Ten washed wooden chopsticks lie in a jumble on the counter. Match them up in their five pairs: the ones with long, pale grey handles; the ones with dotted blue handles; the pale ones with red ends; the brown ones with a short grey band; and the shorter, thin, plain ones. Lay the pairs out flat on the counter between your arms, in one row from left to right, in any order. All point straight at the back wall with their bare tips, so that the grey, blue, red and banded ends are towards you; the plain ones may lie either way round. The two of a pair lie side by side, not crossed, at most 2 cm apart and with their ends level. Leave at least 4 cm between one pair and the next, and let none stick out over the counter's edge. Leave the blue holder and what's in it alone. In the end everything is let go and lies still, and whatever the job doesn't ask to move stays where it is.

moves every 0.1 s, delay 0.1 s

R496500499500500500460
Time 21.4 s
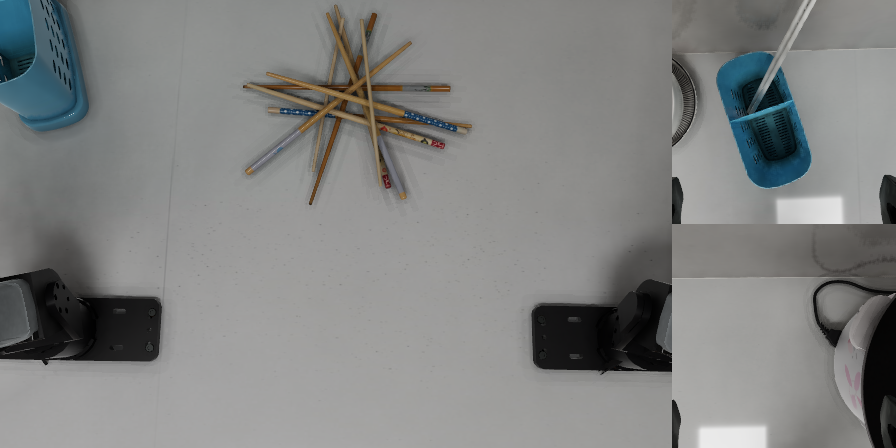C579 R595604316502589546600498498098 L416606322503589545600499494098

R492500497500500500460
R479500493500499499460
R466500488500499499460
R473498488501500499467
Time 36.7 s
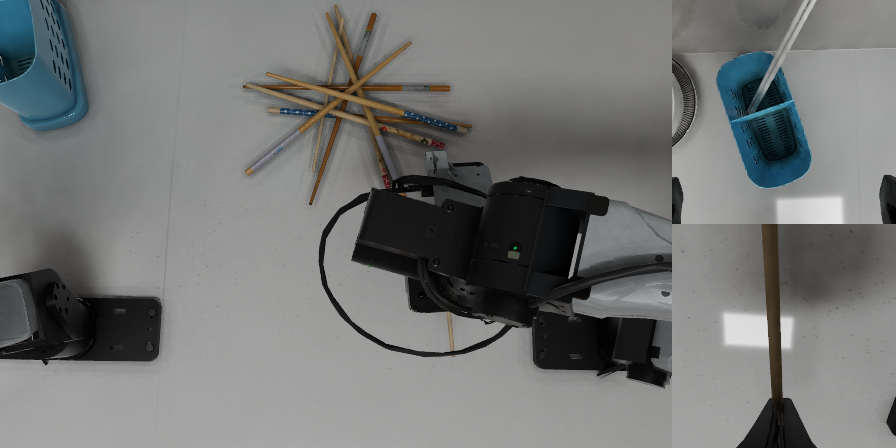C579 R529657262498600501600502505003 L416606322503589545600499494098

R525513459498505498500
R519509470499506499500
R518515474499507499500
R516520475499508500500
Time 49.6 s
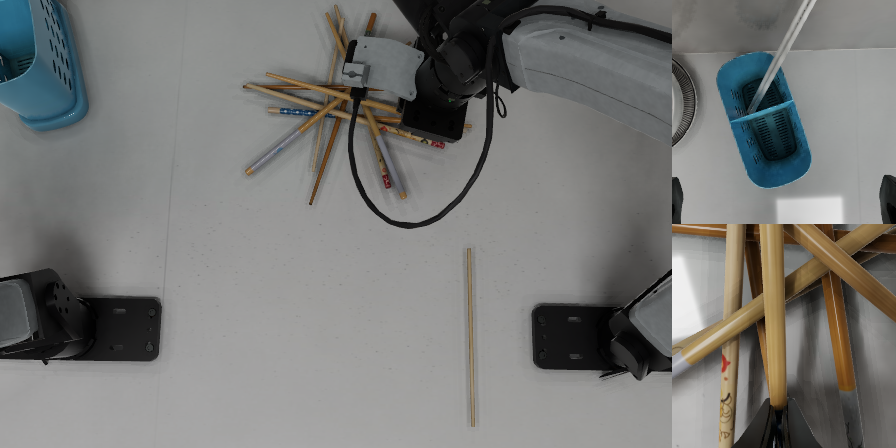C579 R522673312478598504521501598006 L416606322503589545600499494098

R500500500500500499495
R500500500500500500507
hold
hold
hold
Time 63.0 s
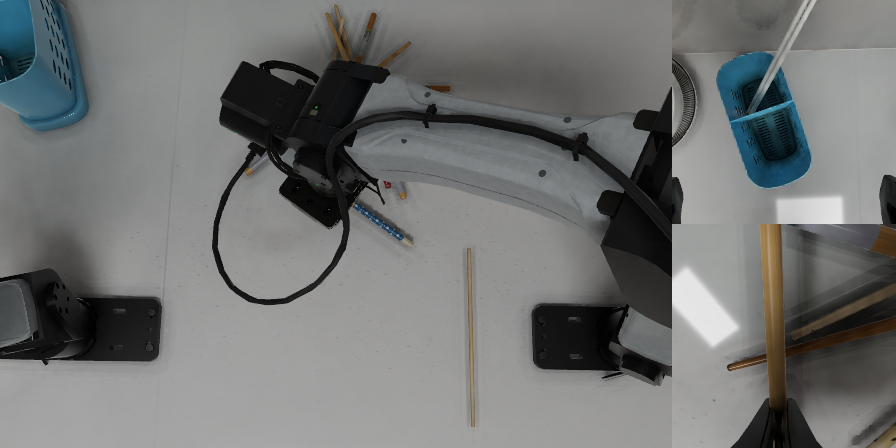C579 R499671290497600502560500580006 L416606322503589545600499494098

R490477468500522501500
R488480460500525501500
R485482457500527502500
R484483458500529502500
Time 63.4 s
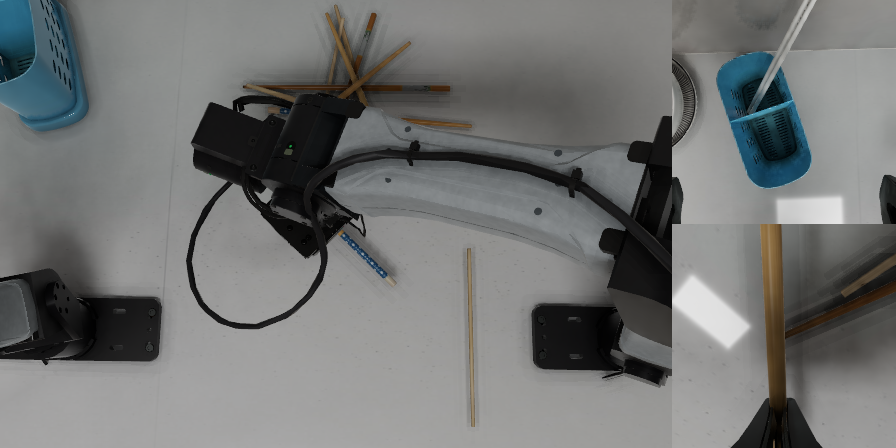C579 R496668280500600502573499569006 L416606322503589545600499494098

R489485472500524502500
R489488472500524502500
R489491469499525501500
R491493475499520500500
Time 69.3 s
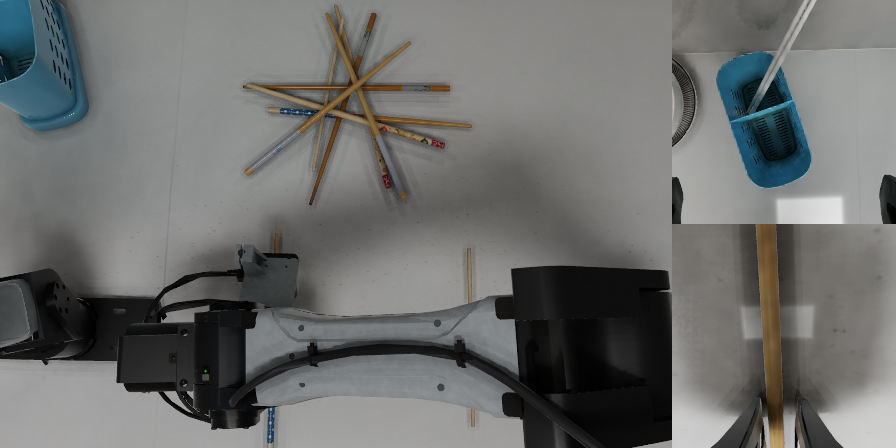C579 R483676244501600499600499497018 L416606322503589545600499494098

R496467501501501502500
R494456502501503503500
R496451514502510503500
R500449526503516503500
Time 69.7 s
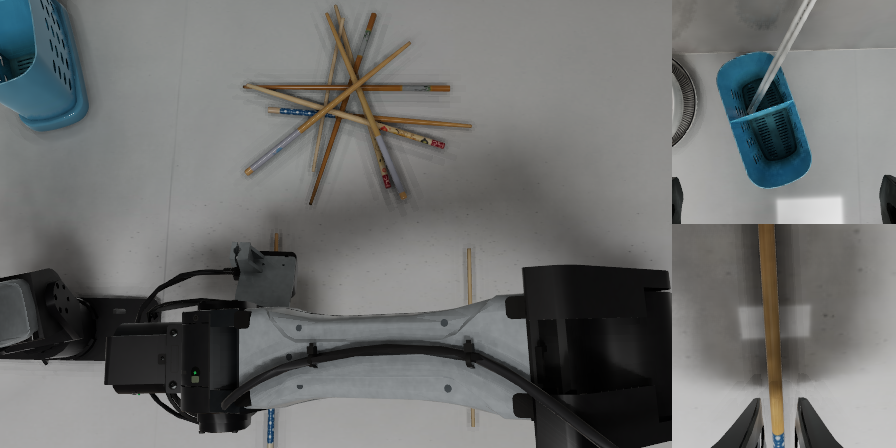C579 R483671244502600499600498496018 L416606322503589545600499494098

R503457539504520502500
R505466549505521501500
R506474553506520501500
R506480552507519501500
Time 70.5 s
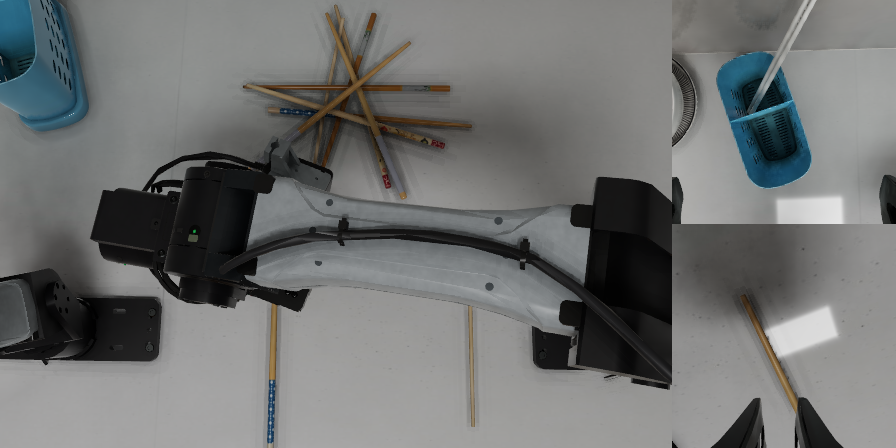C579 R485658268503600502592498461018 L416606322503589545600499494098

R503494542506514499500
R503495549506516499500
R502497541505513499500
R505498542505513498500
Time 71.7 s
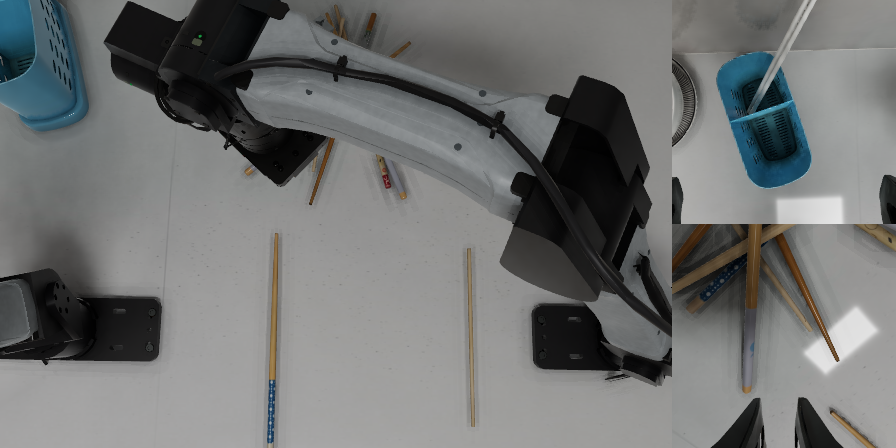C579 R487657298508599507569500428018 L416606322503589545600499494098

R507500519504509496500
R506502516504508496500
R504503516503508497500
R505505514503506498500
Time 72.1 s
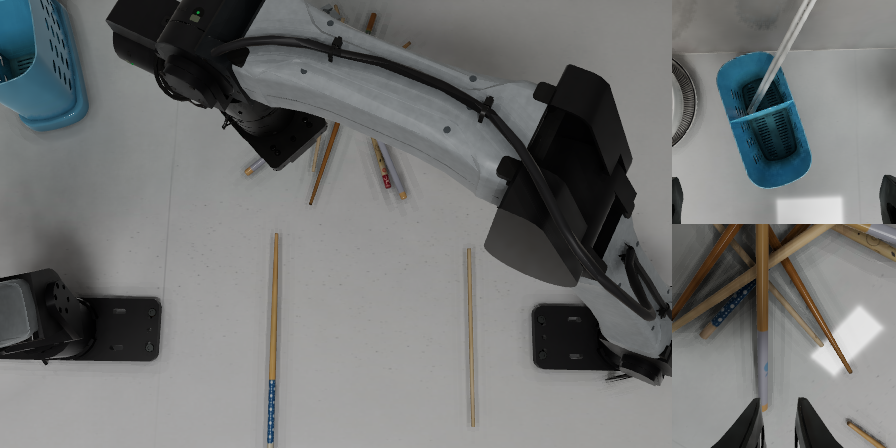C579 R488658301511599507563499423018 L416606322503589545600499494098

R505505513503504498500
R503505511503503499500
R503507509503502499500
R503508509503501498500
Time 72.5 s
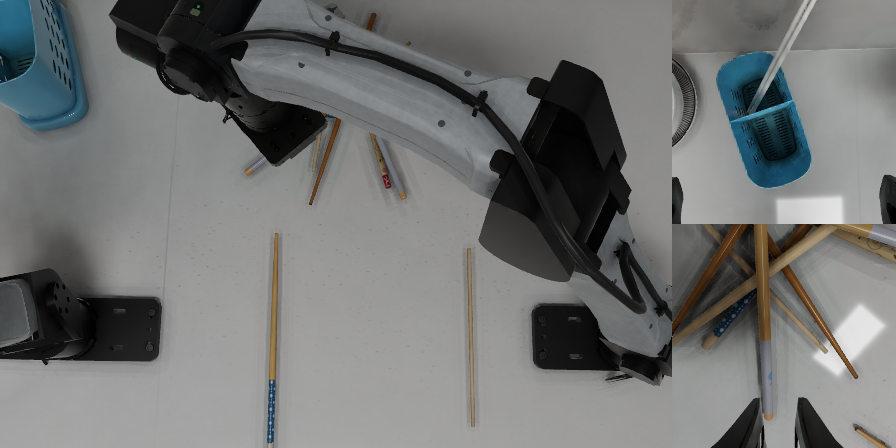C579 R488659302511599507561499421018 L416606322503589545600499494098

R503506509503501498500
R502503510503501499500
R502503510503501499500
R502503509503501499500
R502503509503501499500
R502503509503501499500
R503503509503501499500
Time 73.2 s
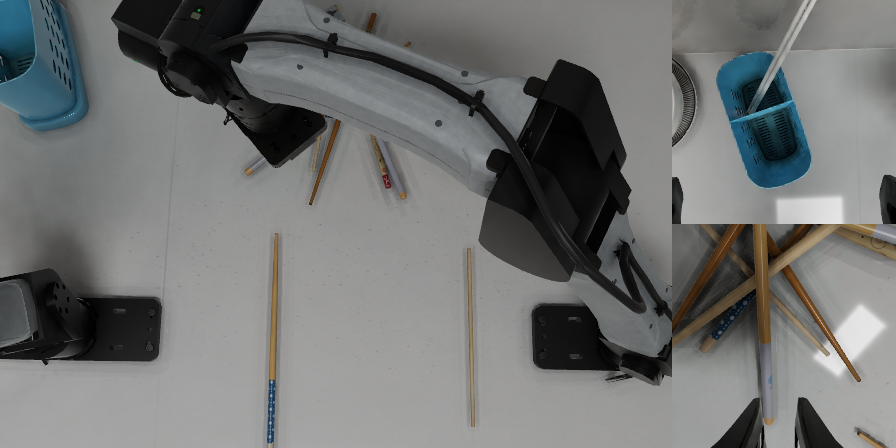C579 R488660302511599507561499420018 L416606322503589545600499494098

R503503509503501498500
R503503509503501498500
R503502509503501499500
R503502509503501499500
R503502508503501499500
R503501508503501498500
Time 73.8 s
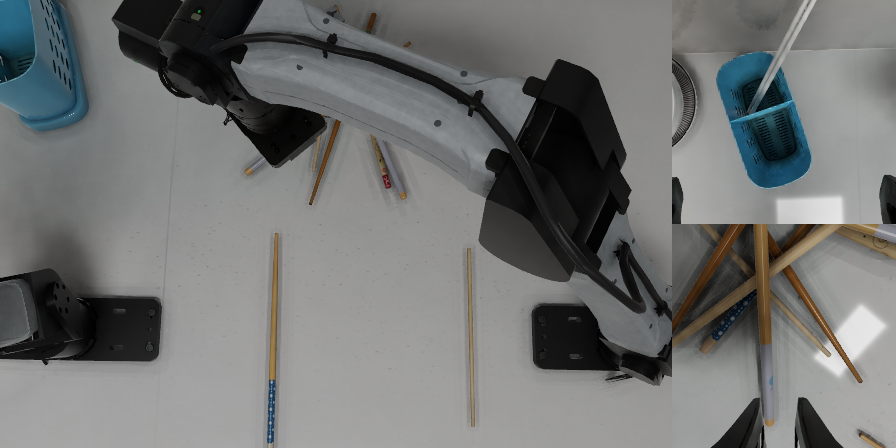C579 R488660302511599507561499420018 L416606322503589545600499494098

R503501508503501499500
R503500509503501499500
R503501509503501499500
R503501509503501499500
R503500508503501499500
R503501509503501499500
R503501508503501499500
R503501508503501499500
R503500508503501499500
R503500508503501499500
R503500509503501499500
R503500509503501499500
R502500506502500499500
R501500502501500500500
R500500500
hold
R500499503
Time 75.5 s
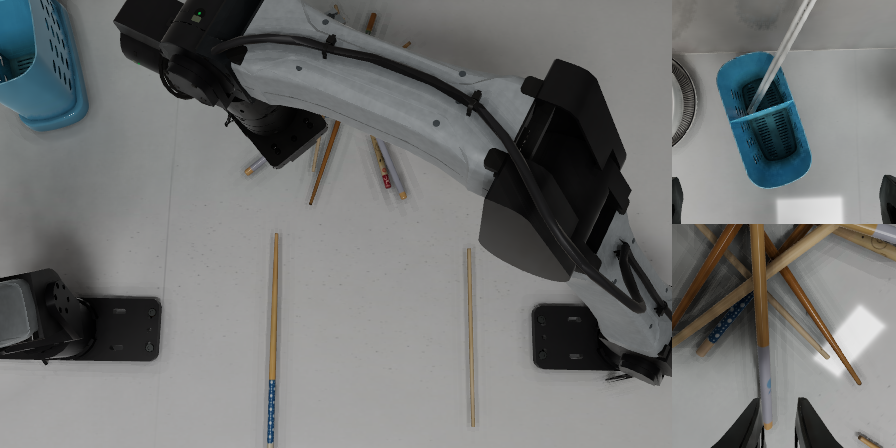C579 R489661302512599507560498420018 L416606322503589545600499494098

R500498504
R500499503
R500498503
R500499503
R500498504
R500498503
R500498503
R500498504
R500498504
R500498504
R500498503
R500498503
R500498503
R500498503
R500498503
R500498503
R500498503
R500498503
R500498503
R500498503
R500498503
R500498503
R500498503
R500498502
R501502504
R501505506
R502514508502501499500
R502519510
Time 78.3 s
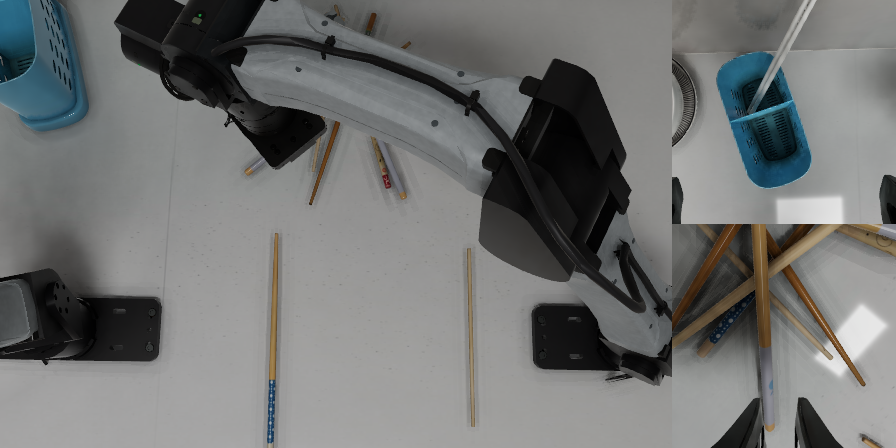C579 R488662303512599507560499420018 L416606322503589545600499494098

R503521511502501498500
R502521510
R501522508
R501522505
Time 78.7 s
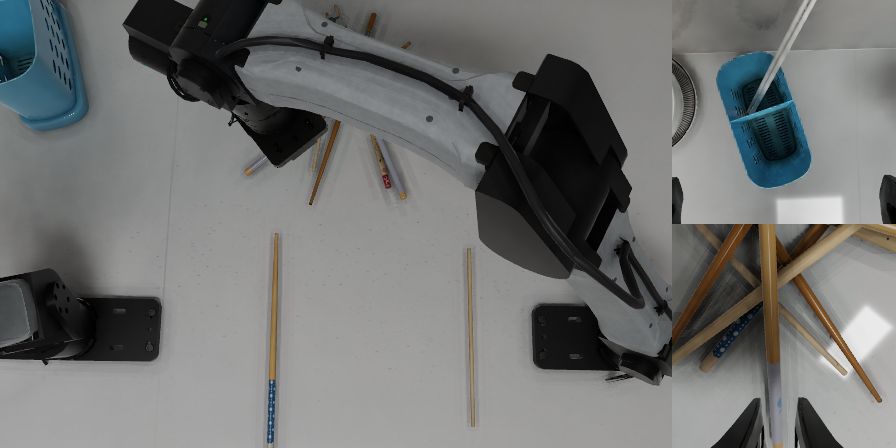C579 R488666304511599509559500419018 L416606322503589545600499494098

R501521504
R501519504
R502517504
R503517503
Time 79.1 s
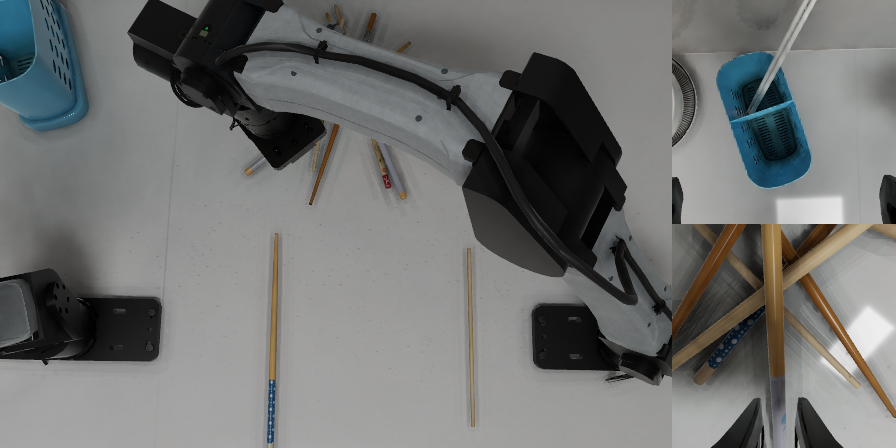C579 R488669305511599509559501419018 L416606322503589545600499494098

R503518503
R503516503
R503513503
R503510503
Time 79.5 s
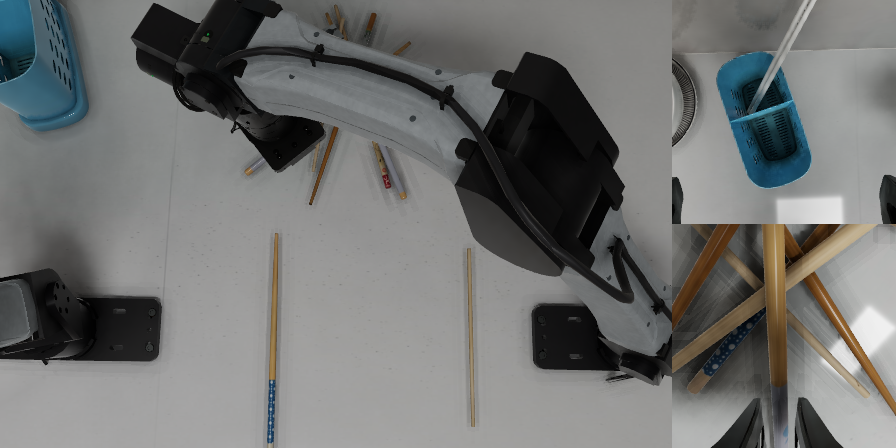C579 R488672305511599509559501419018 L416606322503589545600499494098

R504509503
R504509502
R504509502
R504509502
R505509502
R504509502
R504508502
R504507502
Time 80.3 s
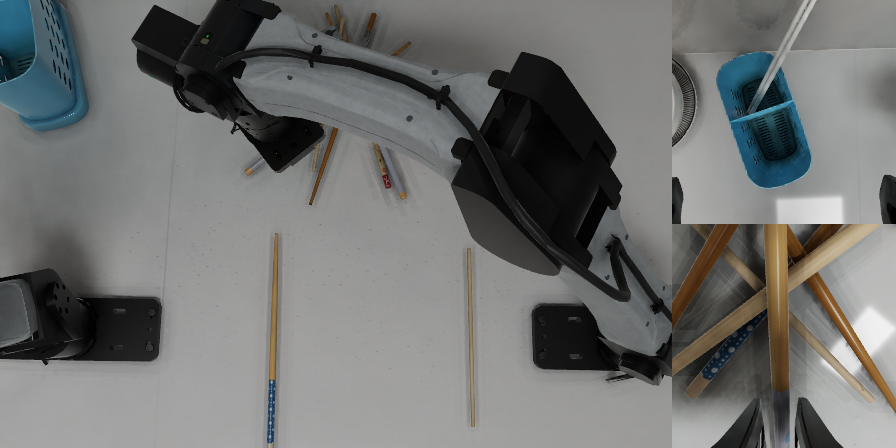C579 R488673305511599509559501419018 L416606322503589545600499494098

R504505502
R503505502
R503505502
R504505502
R504505502
R503505502
R503505502
R503505502
R503505502
R503505502
R503504501
R502502501
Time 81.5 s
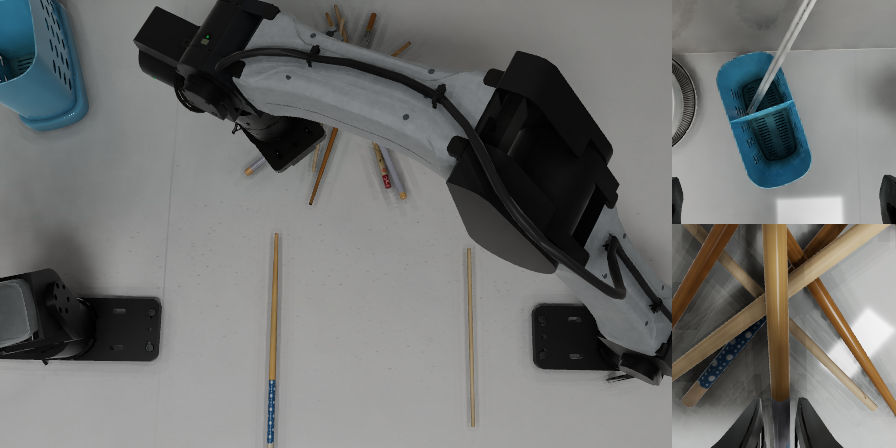C579 R488674305513599509559500419018 L416606322503589545600499494098

hold
hold
R501501500500499500495
R501500500500499500495
R501500500500499500494
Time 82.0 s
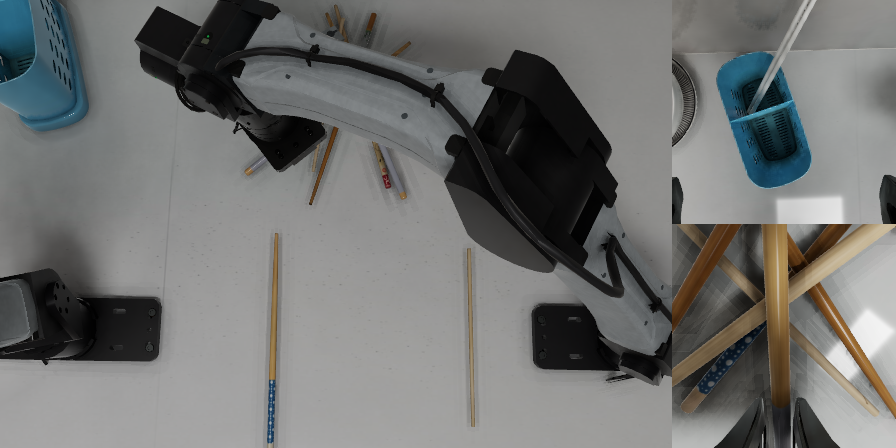C579 R488674306513599509559500419015 L416606322503589545600499494098

R500499500500499500495
R500499500500499500495
R500499500500499500495
R500499500500499500495
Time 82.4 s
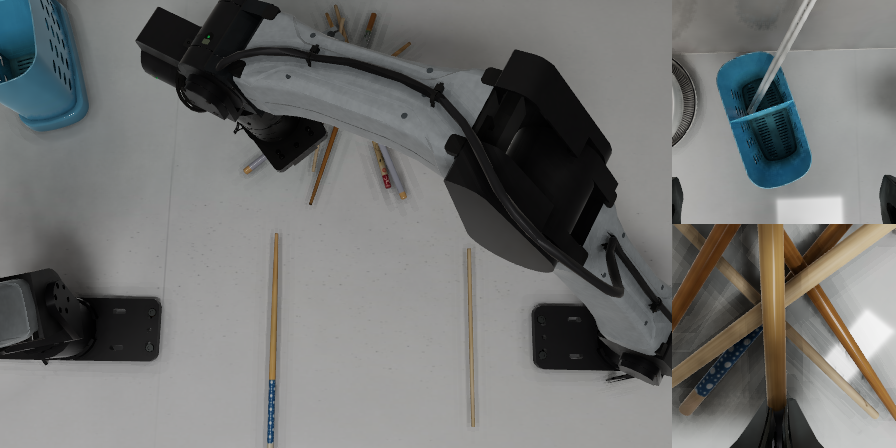C579 R489674306513599509559500419007 L416606322503589545600499494098

R500499499500499500495
R500499500500499500495
R500499500500500500495
R500499500500500500507
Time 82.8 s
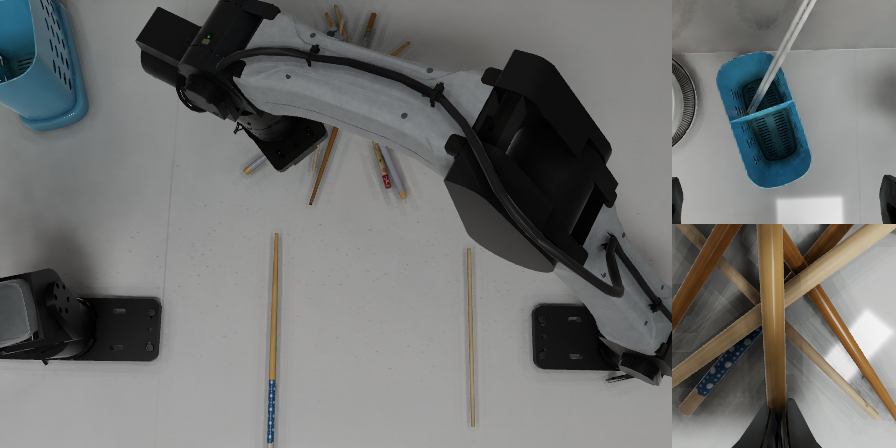C579 R489674306513599509559499419006 L416606322503589545600499494098

hold
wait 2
R499497500
R498495501501500501500
R498487501
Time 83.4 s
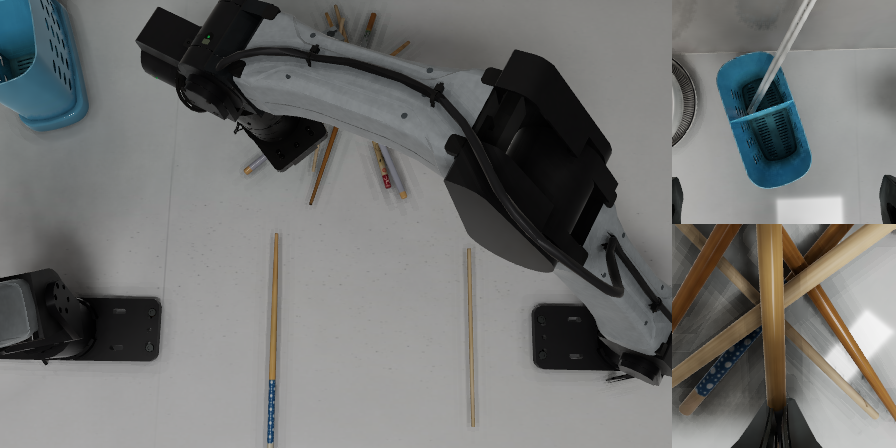C579 R489674306513599509559499419006 L416606322503589545600499494098

R498479501
R498472499501499501500
R498467497500497501500
R497471485499492501500
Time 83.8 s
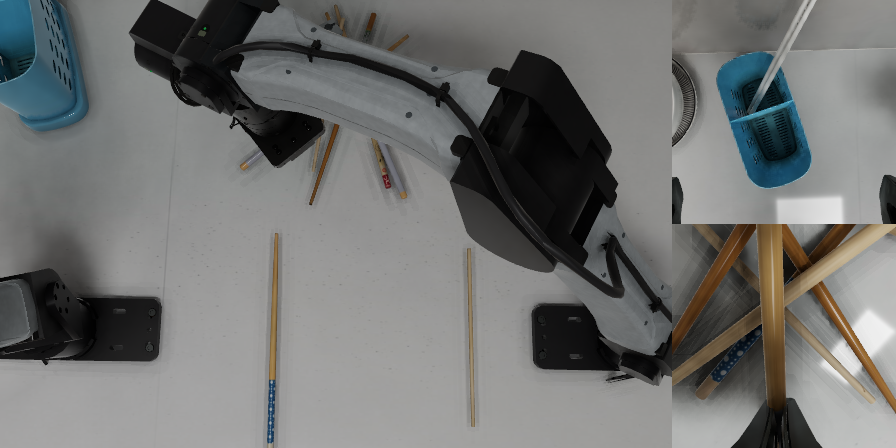C579 R488671306513599510559500420006 L416606322503589545600499494098

R494474473499486502500
R491479462498483503500
R486480452498482504500
R483481454498484506500
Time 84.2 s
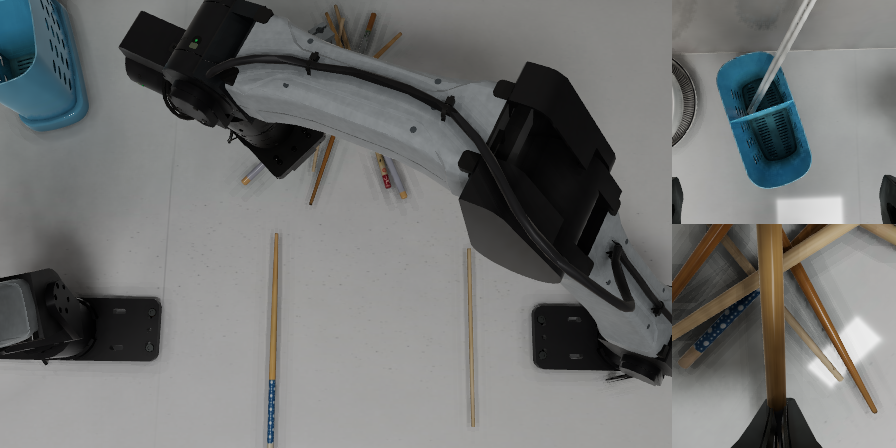C579 R488668300514599509568497427006 L416606322503589545600499494098

R482484455497485507500
R482486455497486507500
R482486456497486507500
R481486453496486507500
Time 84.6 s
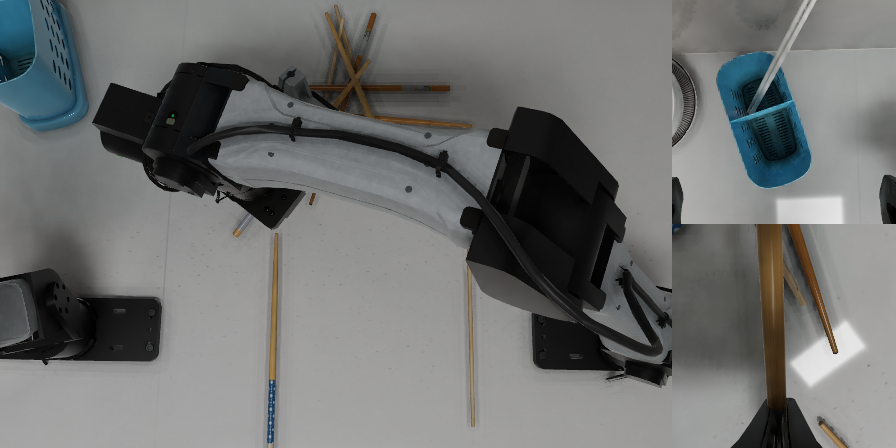C579 R484667287512599510579497438006 L416606322503589545600499494098

R481485452496486507500
R482485453495486507500
R483485452495486507500
R483485451495486507500
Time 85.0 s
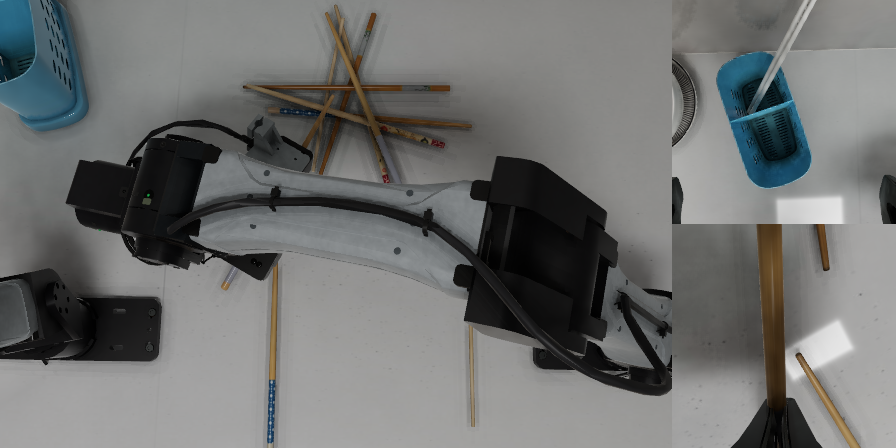C579 R479667274509599509587496451006 L416606322503589545600499494098

R483485453495486507500
R482484452495486506500
R481484451494486506500
R480485452494486506500
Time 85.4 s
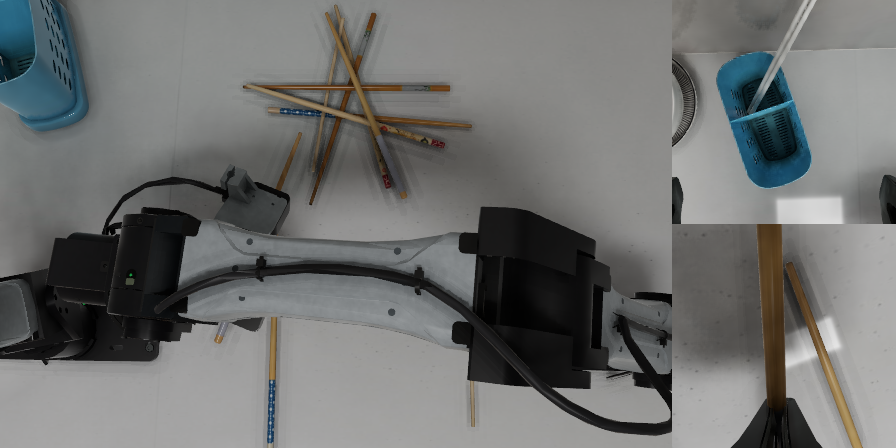C579 R475666261506600508593497464006 L416606322503589545600499494098

R484492451494486503500
R487499450494485501500
R489502453494486500500
R490505455494485500500
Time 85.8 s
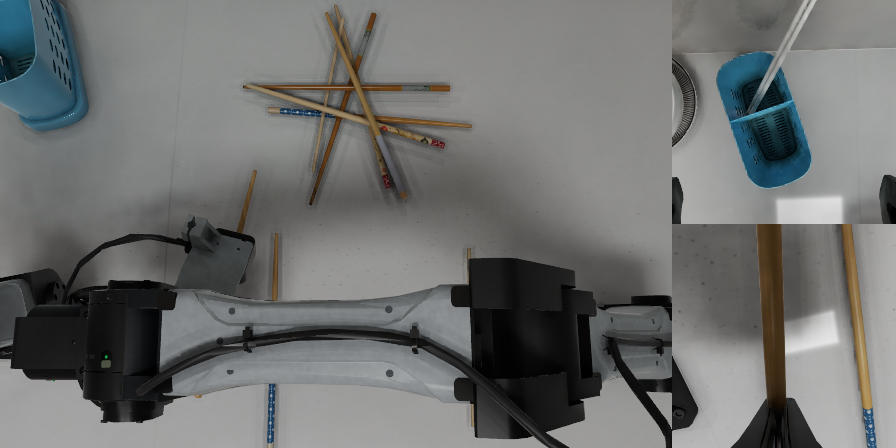C579 R469664249501600505597500478006 L416606322503589545600499494098

R490507460494484500500
R492507468494487500500
R494511477495490500500
R495512483495493501500
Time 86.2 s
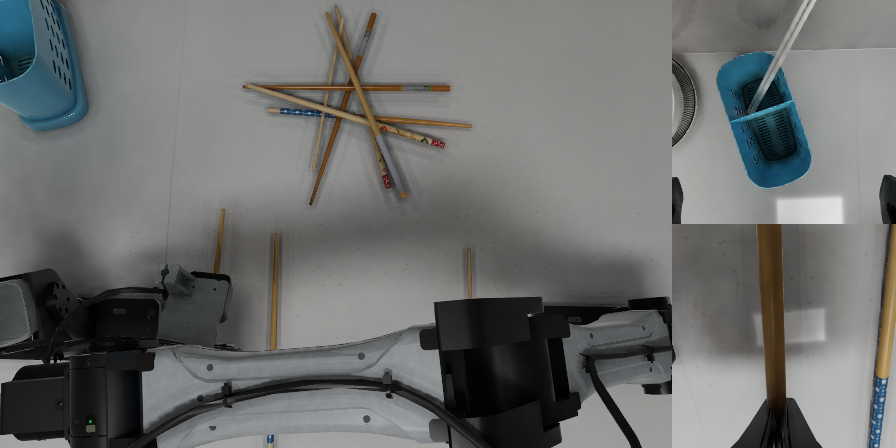C579 R466668239502600503600499491006 L416606322503589545600499494098

R494512486495495502500
R496511487496496502500
R497512488496497501500
R497512488496498501500
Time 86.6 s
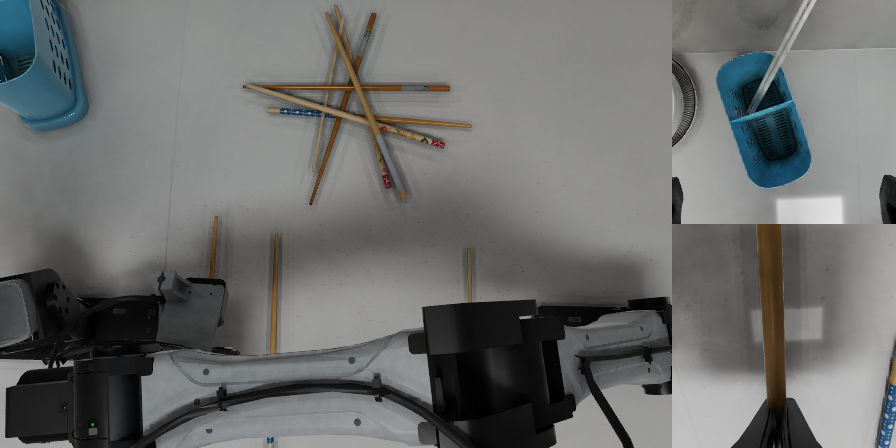C579 R466671238501600502600499495006 L416606322503589545600499494098

R497512488496498501500
R498512489497498501500
R498511489497498501500
R498510489497498501500
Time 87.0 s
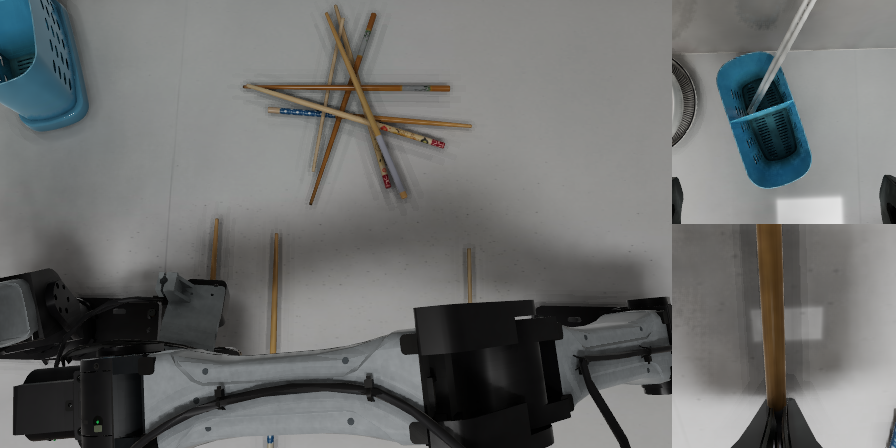C579 R465673238501600501600499495006 L416606322503589545600499494098

R498509489497498501500
R498507489497498500500
R499505489497498500500
R499504489497498500500
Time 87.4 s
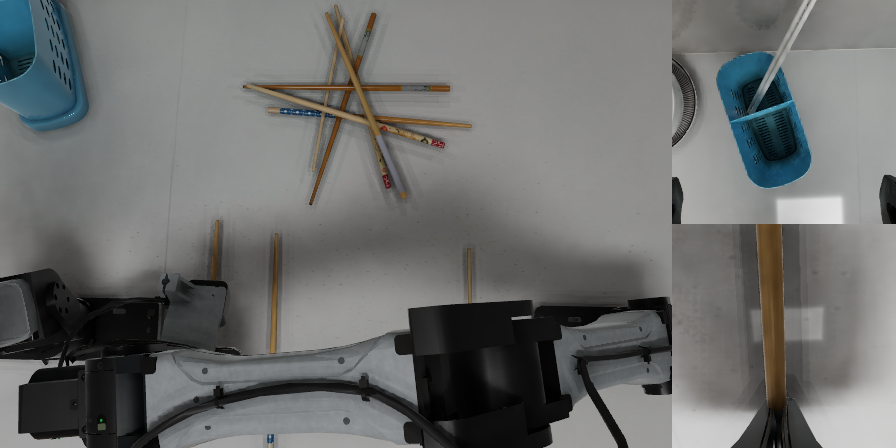C579 R465676238501600501600499495006 L416606322503589545600499494098

R498501489497499501500
R498500489497499501500
R498500489497499501500
R498500489497499501500
R498500489497499501500
R498500489497499501500
R498500490497499501500
